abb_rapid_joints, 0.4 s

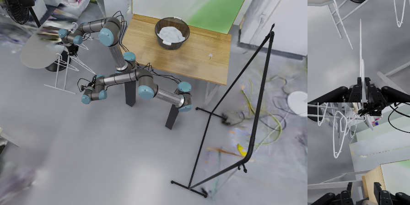R joints -147 -35 56 -96 -156 210, -329 427 141, 83 41 -39, 44 -4 90, 44. L joints 192 -76 107 -117 -96 -161, -208 773 104, 12 -6 -99, 99 -11 13, 9. Camera -1050 -474 1805, 43 18 -89, 52 -85 8
T_ROB_R: MoveAbsJ [-147.3,-35.5,56.3,-96.0,-156.2,209.9], vmax, fine, tool0;
T_ROB_R: g_MoveTo 43.7;
T_ROB_L: MoveAbsJ [191.6,-76.2,107.5,-116.7,-96.3,-161.2], vmax, fine, tool0;
T_ROB_L: g_MoveTo 8.8;

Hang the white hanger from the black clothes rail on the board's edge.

T_ROB_R: g_MoveTo 44.1;
T_ROB_L: MoveAbsJ [187.5,-71.4,106.9,-120.9,-98.0,-161.7], vmax, fine, tool0;
T_ROB_L: g_MoveTo 0.0;
